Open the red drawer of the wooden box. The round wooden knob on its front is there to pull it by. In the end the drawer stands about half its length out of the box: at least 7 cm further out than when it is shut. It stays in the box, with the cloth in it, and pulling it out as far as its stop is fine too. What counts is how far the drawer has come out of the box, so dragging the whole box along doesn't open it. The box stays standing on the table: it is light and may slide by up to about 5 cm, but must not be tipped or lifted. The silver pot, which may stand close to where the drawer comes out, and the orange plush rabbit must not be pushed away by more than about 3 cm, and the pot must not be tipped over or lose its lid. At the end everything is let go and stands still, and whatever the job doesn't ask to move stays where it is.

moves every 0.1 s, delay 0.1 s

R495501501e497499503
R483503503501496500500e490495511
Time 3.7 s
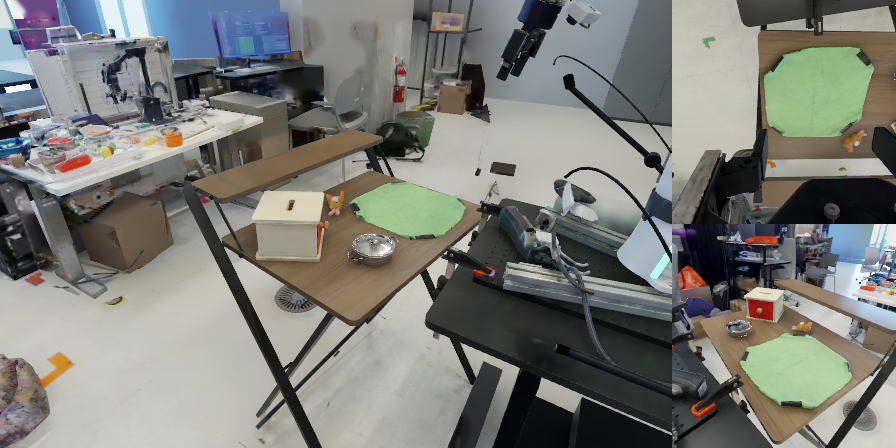C529 R597542493479597514436497423087e675447389

R462507506501492501500e477490523
R437512509502488501500e460485537
R413521510502483501500e441483551
R393532507503480501500e422484561
R377546500503477501500e406490566
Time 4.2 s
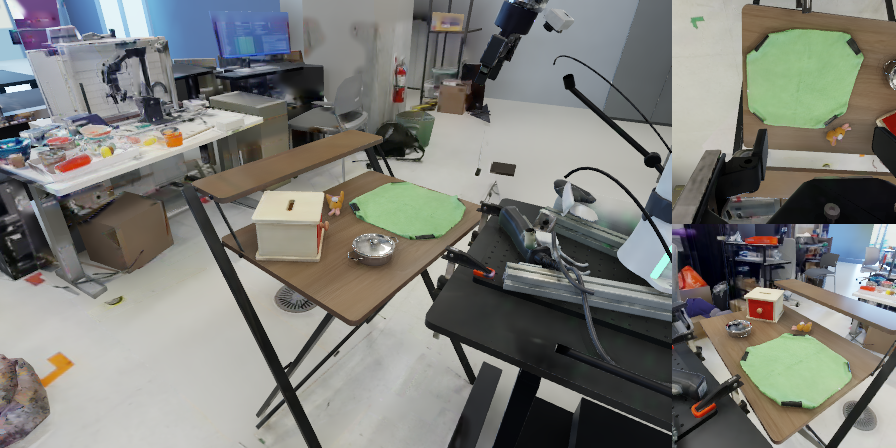C529 R580545492475596514445498416087e667445396

R368561490503476501500e393500566
R403550494501482500500e416504549
R404558484501482501500e413514545
R403565474501481502500e411524538
R396575457501480503500e406533533
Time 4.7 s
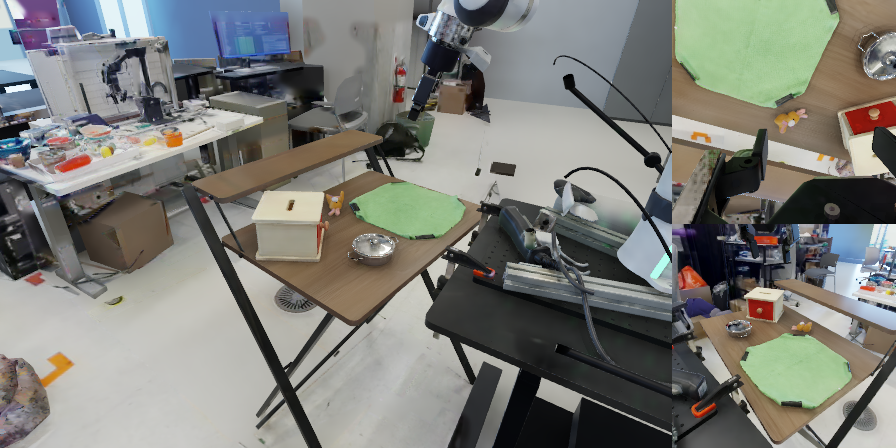C529 R541564484471595510468500405087e638444413

R422559467501485502500e427529523
R428565461501486502500e427535518
R437566460501487502500e432538513
R443565456501488503500e436540509
R452560457501490502500e444539505
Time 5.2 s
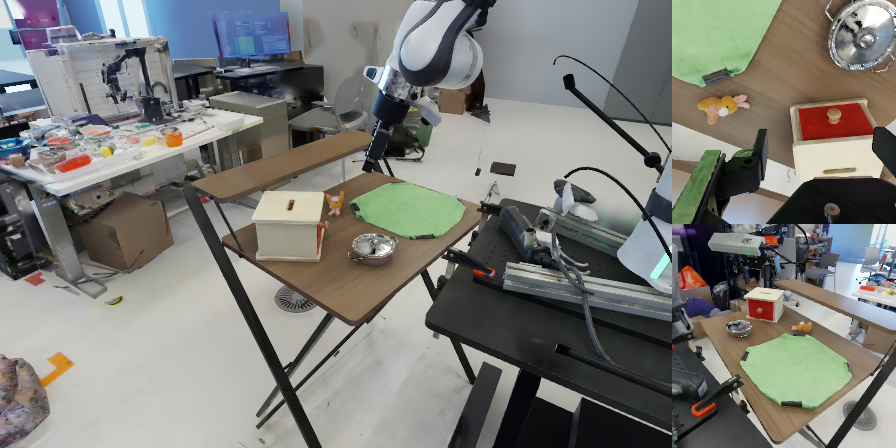C529 R514588465468595503487499401087e612454420

R465545470501493502500e459531503
R477525488501496502500e475520503
R486509501501498502500
R491499508
R493495507
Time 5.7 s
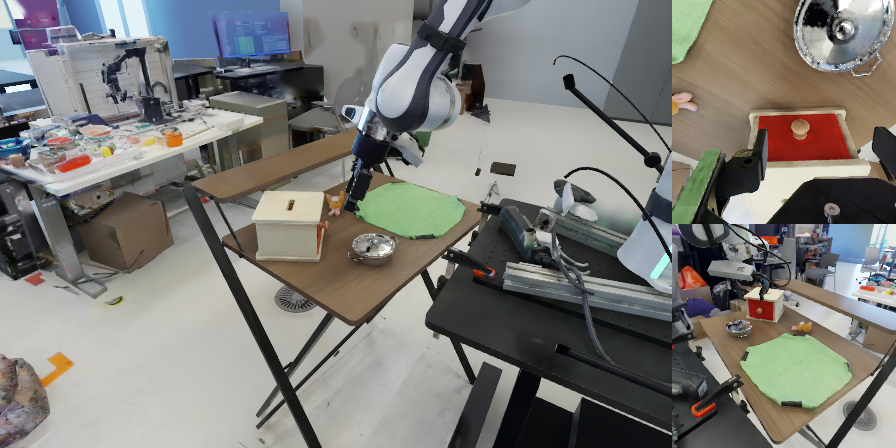C529 R505603454468595501494499400087e599463421

R495496507
R497497506
R498498505
R499499503
hold
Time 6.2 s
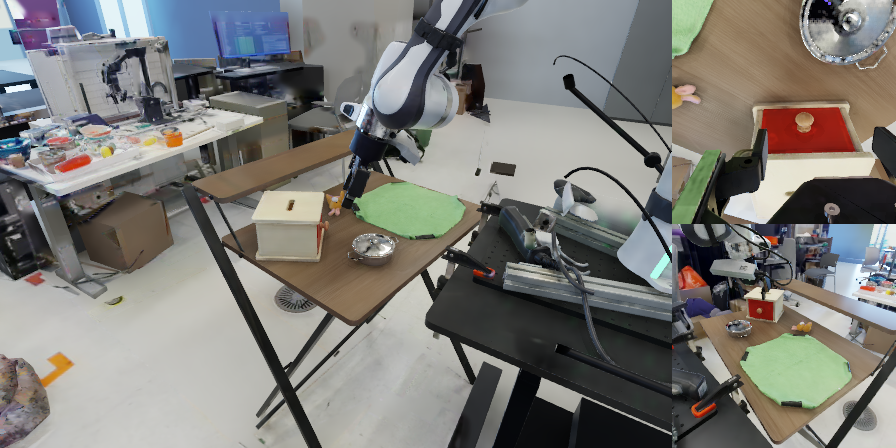C529 R503602455466594502494500400087e599464421

hold
hold
hold
R494511500500500500487
R488521501500500500487
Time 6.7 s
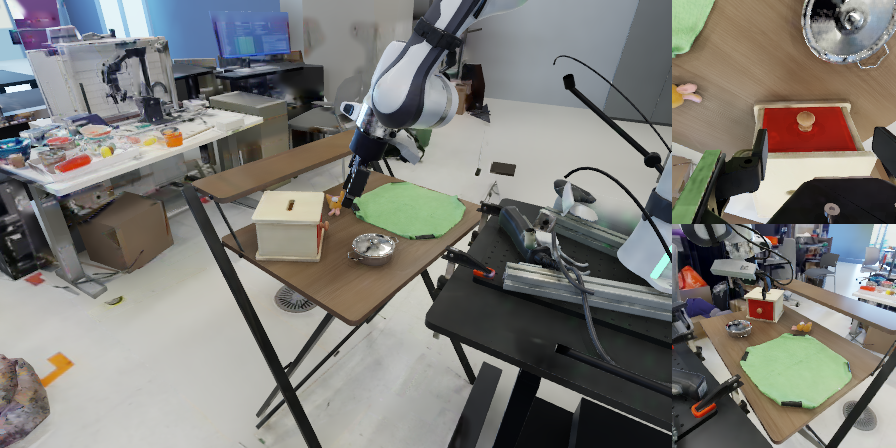C529 R503602456466594502495500400086e598464422

R482531502500499500477
R478536502500499501487
R478533502500500501488
R480529502500500501485
R483523501500500501487
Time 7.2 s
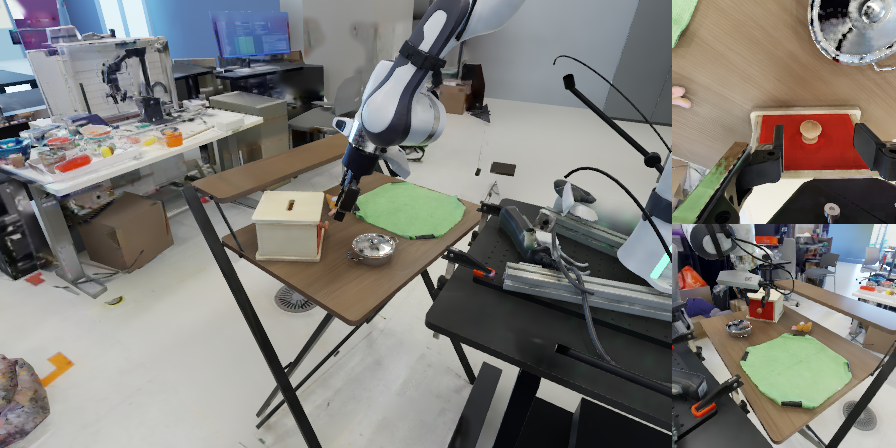C529 R499611456467594502495500400060e592471424

R485518500500500501490
R487515499
R489512499
R491509499
R492508499
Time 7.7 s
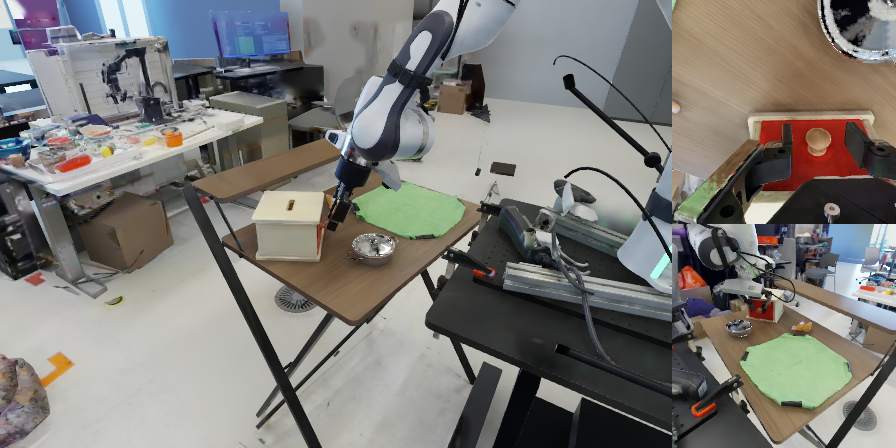C529 R495618457467594502495500400049e588477425

R493508498
R493509498
R494508498
R495506498
R496503498
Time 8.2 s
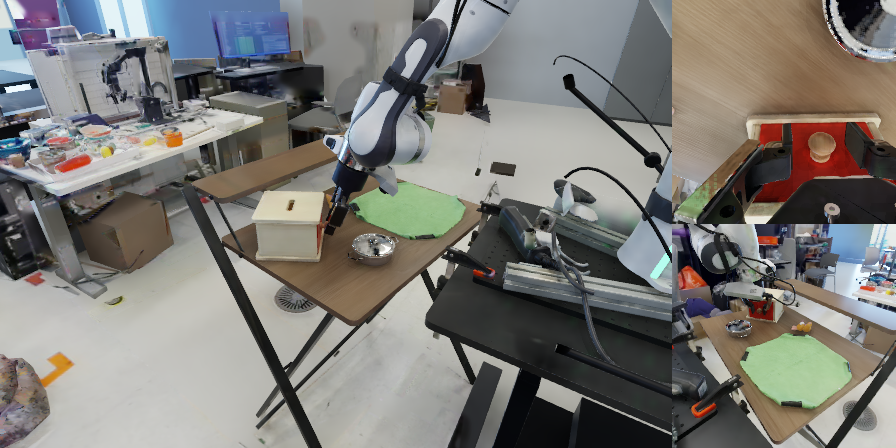C529 R494621457467594502495500400049e586479426

R496501498
R496500497
R497500498
hold
hold
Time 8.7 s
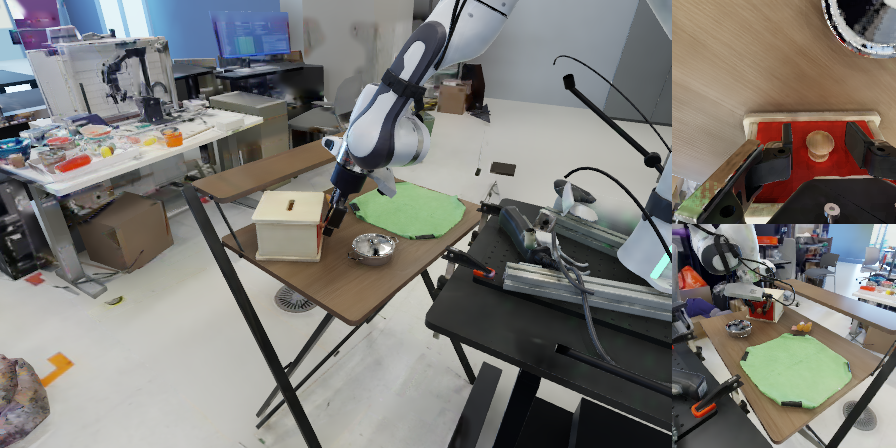C529 R493621457466594502495500400049e586480426

hold
hold
hold
hold
hold
R500500499500500500460
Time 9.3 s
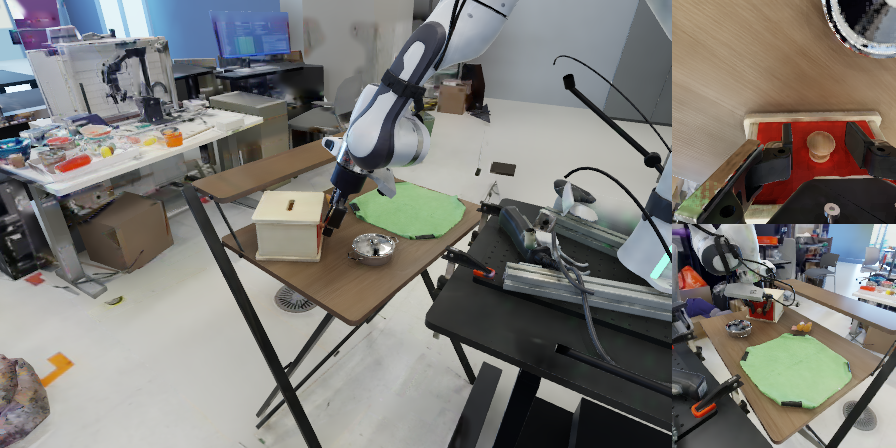C529 R493621457466594502495500400049e586480426

R500500500500500500460
R501500500500500500460
R501500500500500500464
R501500500500500500474
R501500500500500500476
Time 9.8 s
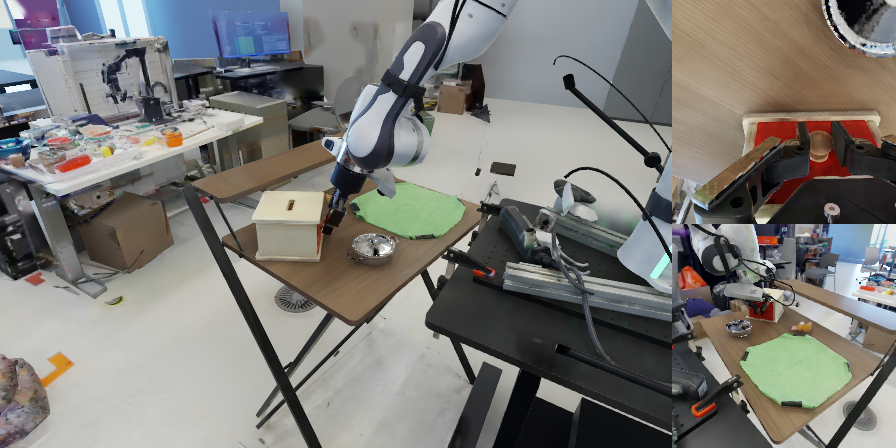C529 R493621457466594502495500400024e586480426

R501500500500500500476
R501500500500500500476
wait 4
R503500500
R506500500
R511500499
R515500499
R521500499
R527500499
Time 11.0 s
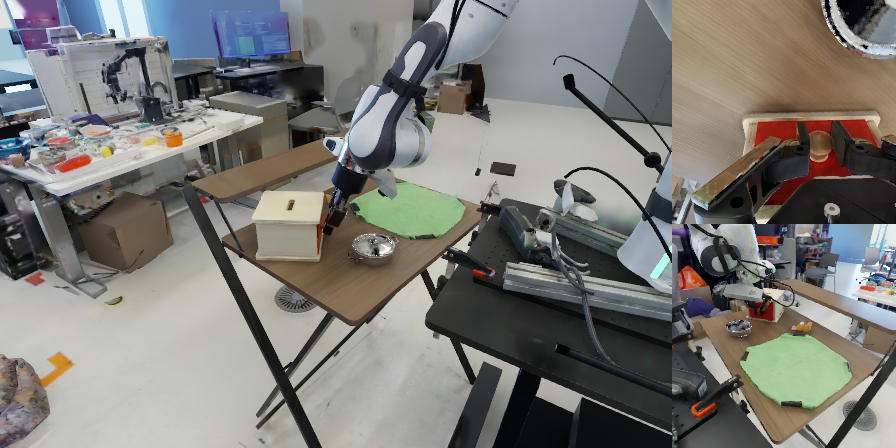C529 R493621457465593502495500400024e586480428

R531500498
R534500498
R535500498
R535500498
R534500498
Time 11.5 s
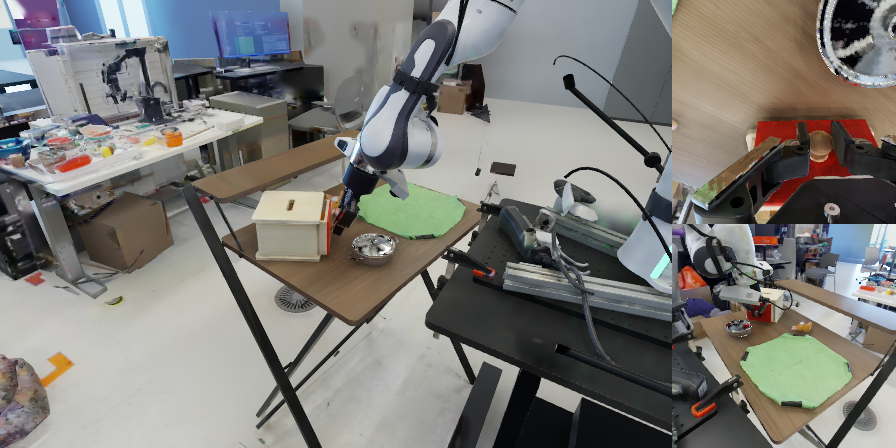C529 R500621456464593502495500400024e589478431

R532500498
R527500498
R525500499
R523500499
R522500499
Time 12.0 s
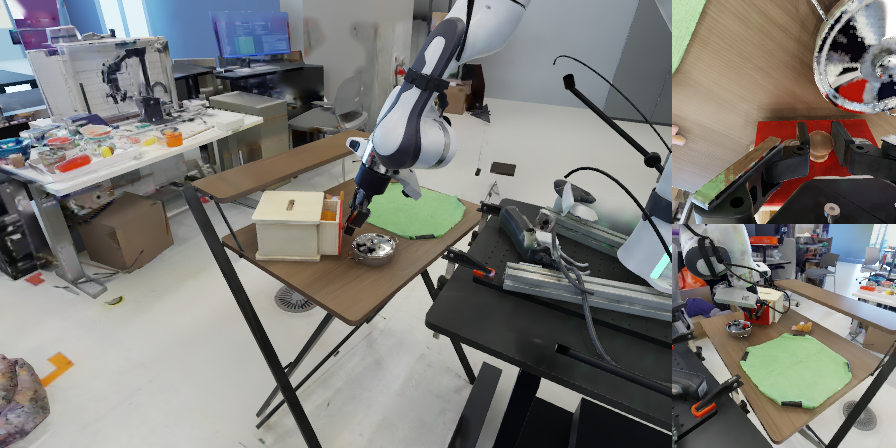C529 R506621456464593502495500400024e592476433

R522500499
R522500498
R521500499
R519500499
R517500499
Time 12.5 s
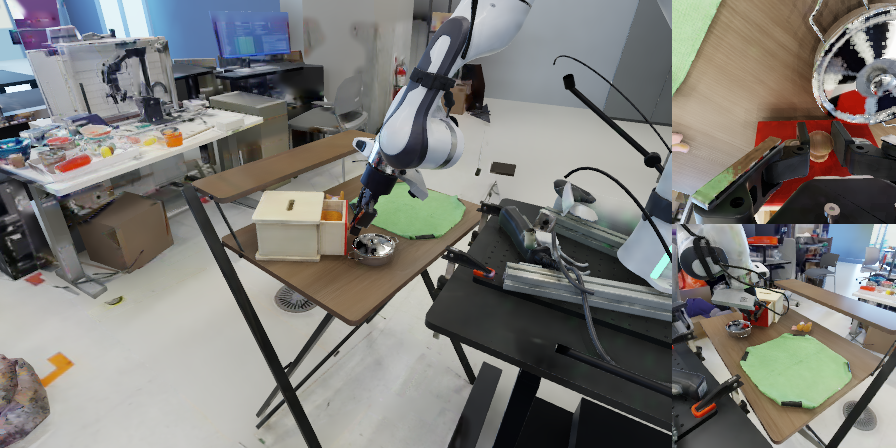C529 R509621456464593502495500400024e594475435

R514500499
R513500499
R512500499
R512500499
R511500499
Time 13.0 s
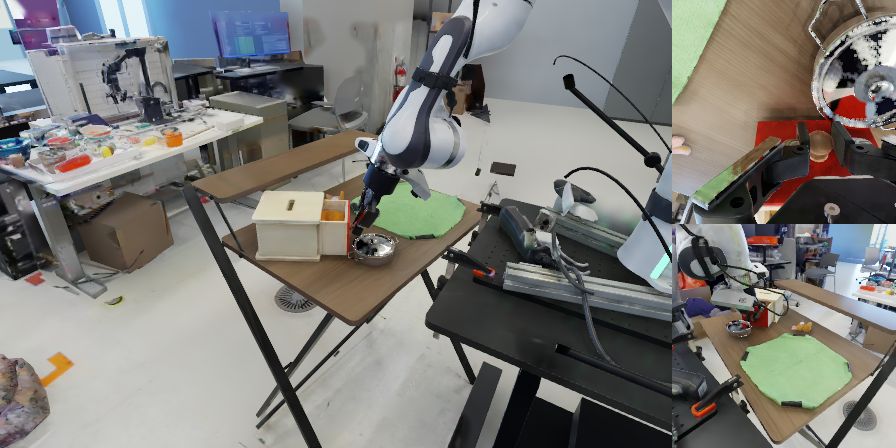C529 R511621456464593502495500400024e594474435

R508500499
R505500499
R502500499
hold
hold
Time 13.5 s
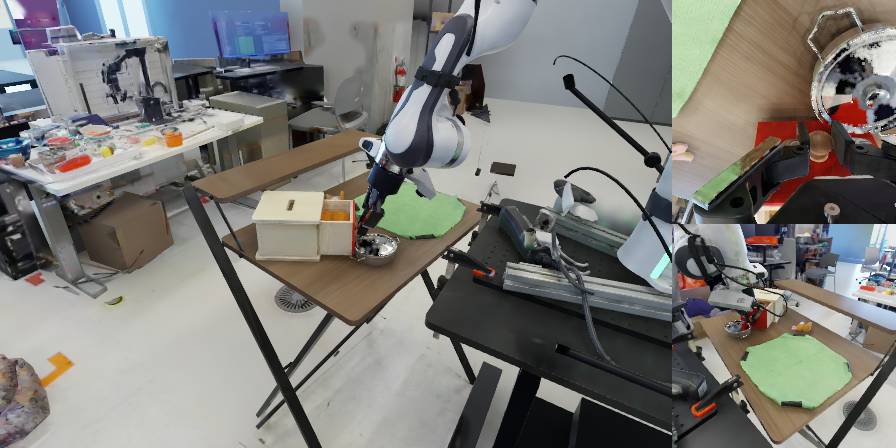C529 R514621456465594502495500400024e595473435

hold
hold
R499500499499500499517
R499500499499500500517
R498500499499500500517
R497498500500500501510
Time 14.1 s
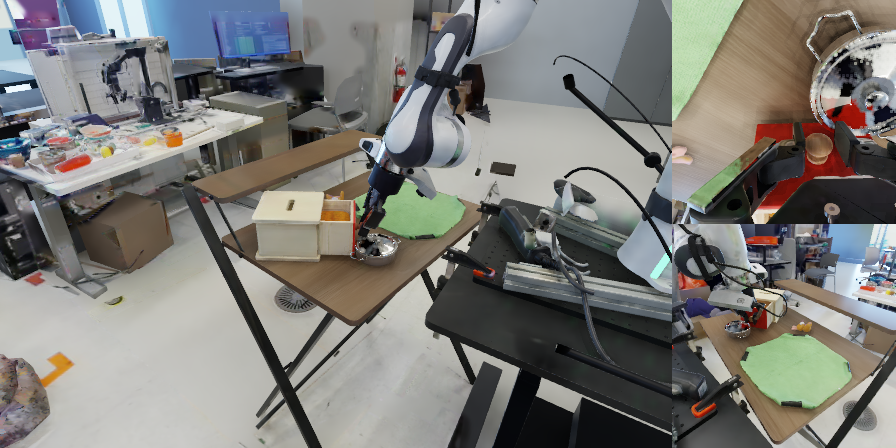C529 R514621456467594501495500400035e595473434

R496498501
R496498501
R496498501
R496498501
R496498501
R497498501
R498499501
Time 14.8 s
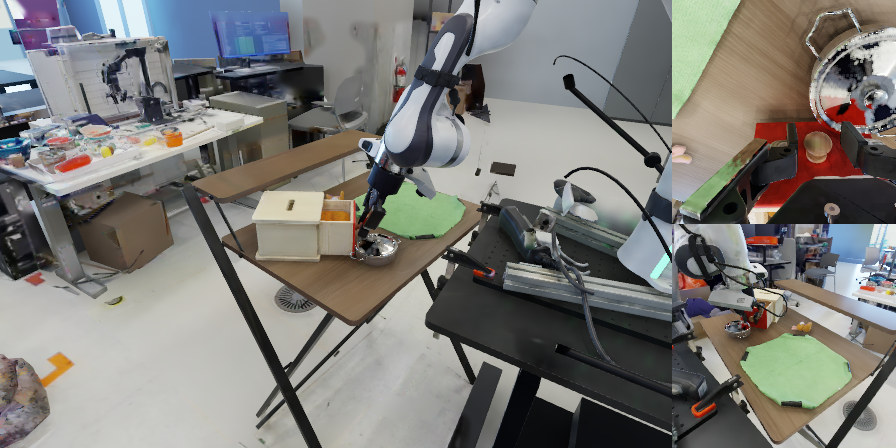C529 R514621455466594501496500400041e595473434

hold
R503492501500500500515
R507484501501500500515
R513465500501500500533
R519449498500500499524
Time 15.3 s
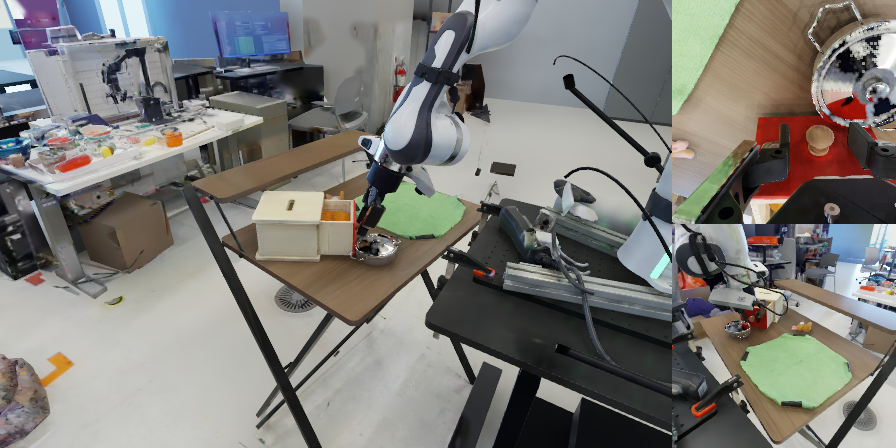C529 R513619456465594502495500400055e597471434

R524436496499500499531
R526429495499500498524
R525439494499501498515
R523451492499501497506
R519471490498502497500
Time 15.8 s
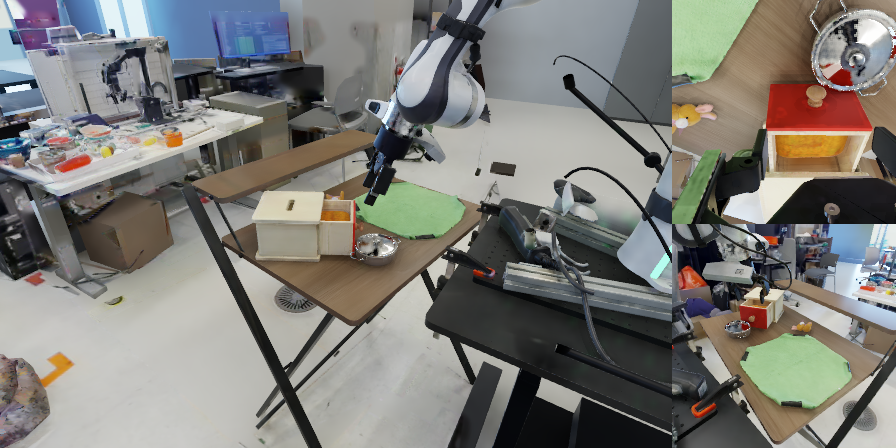C529 R516599458464593502497501400087e607459426

R515487491498502497500
R512497493498502497500
R509502495499502497500
R508502496499502498500
R506501496499502498500
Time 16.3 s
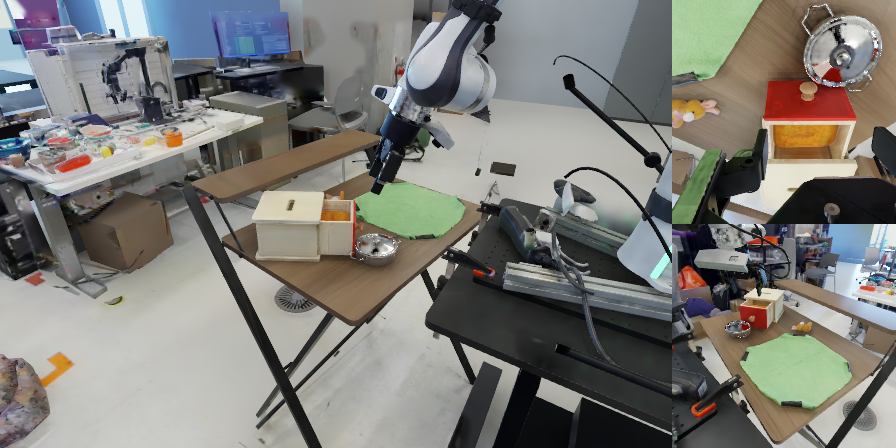C529 R519593456464593502497501400087e612454422

R505500496
R503499498
R502498499
R501498500
hold
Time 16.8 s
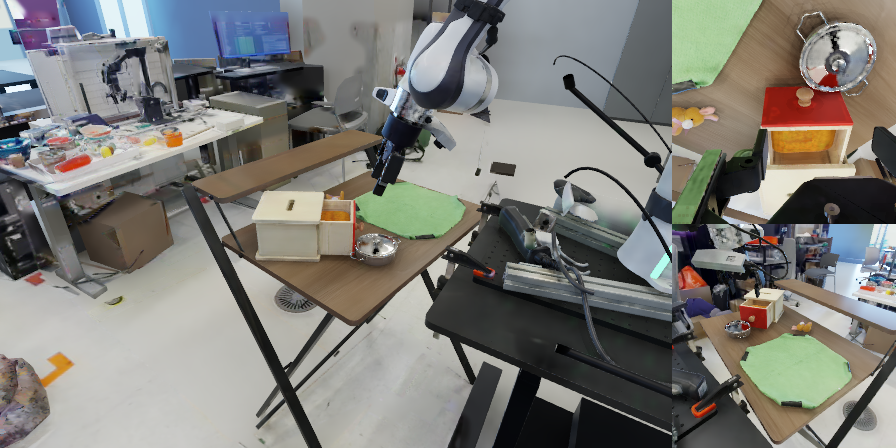C529 R520594455466594502495500400087e613454421

hold
hold
hold
hold
hold
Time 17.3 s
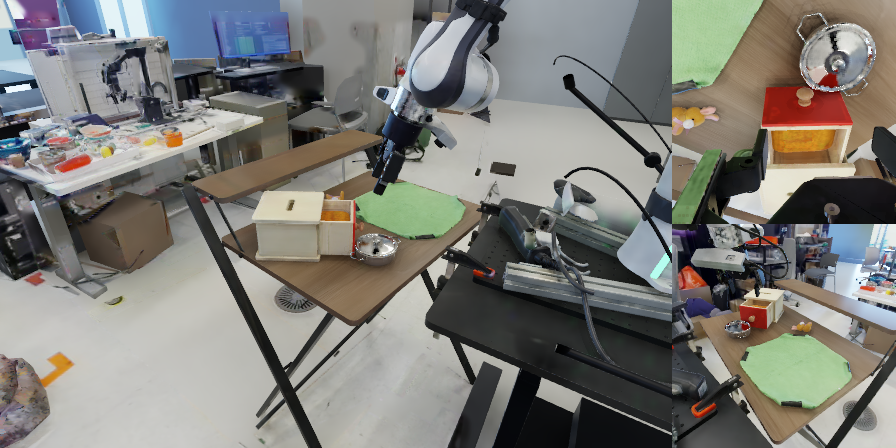C529 R520593455466594502495500400087e613454421

hold
hold
hold
hold
hold
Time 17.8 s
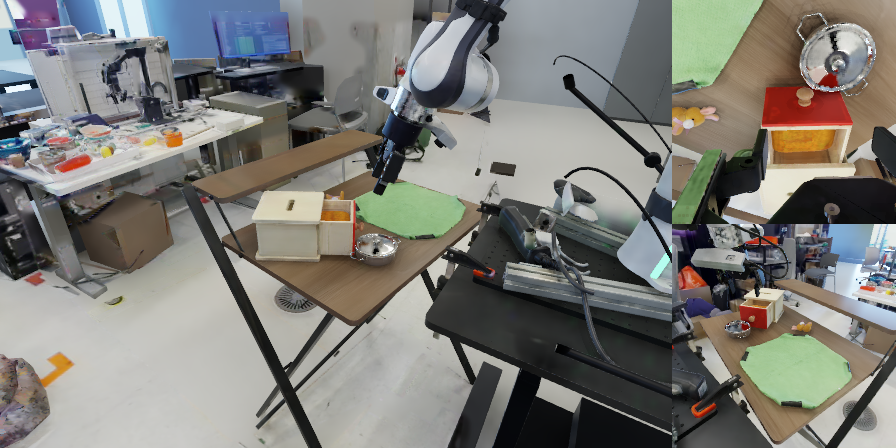C529 R520593455466594502495500400087e613454421

hold
hold
hold
hold
hold
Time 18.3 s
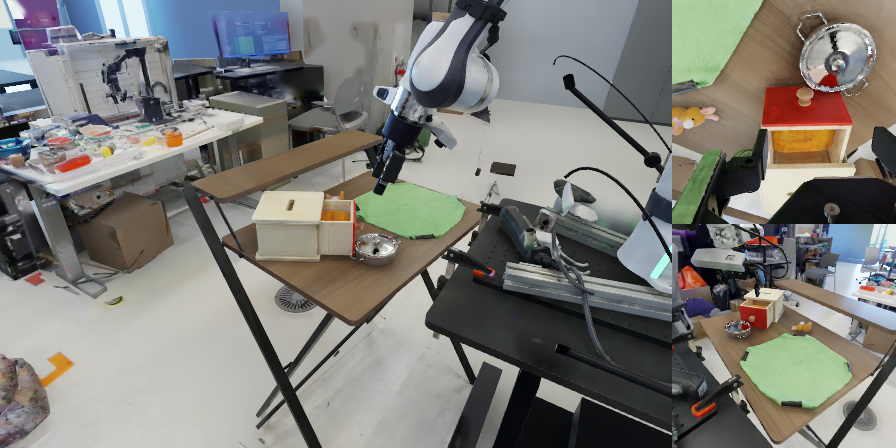C529 R520593455466594502495500400087e613454421

done
